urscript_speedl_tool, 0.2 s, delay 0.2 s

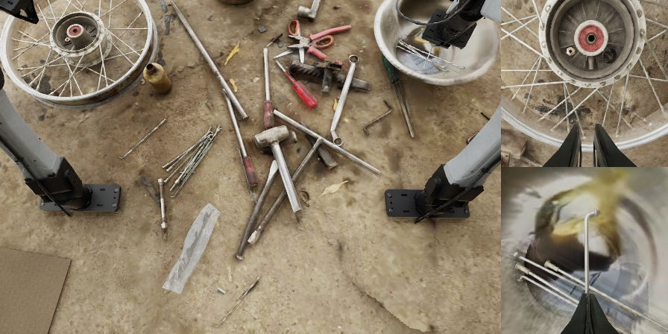R 496 689 566, 18 93 32, 89 -2 -46, 1. L -524 563 543, -3 99 12, 90 8 -42, 13. Camera 767, -1 96 29, 100 1 0

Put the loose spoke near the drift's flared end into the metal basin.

speedl(in_tool([-0.001, 0.004, 0.002, 0.00, 0.00, 0.00]), a=5) # right
rq_move(255) # right
speedl(in_tool([0.000, 0.000, 0.000, 0.00, 0.00, 0.00]), a=5) # left
rq_move(218) # left
